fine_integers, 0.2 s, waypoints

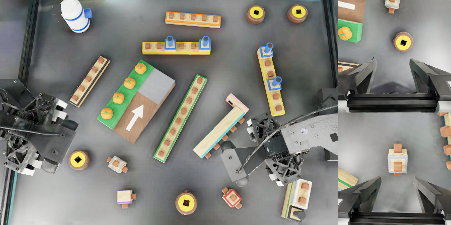R -78 -218 65, 0 -2 -100, 91 41 -1, 50. L -81 242 155, -8 -21 -98, -94 34 0, 49. Camera -167 -22 774, 25 5 -97, 3 -100 -4
-7845,-21767,6485,17057,26218,-237,5029,-8054,24214,15456,16996,-24147,1866,4950

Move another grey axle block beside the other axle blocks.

-7898,-21797,6659,16951,26296,-268,4968,-7989,24381,15186,17122,-24183,1769,5004
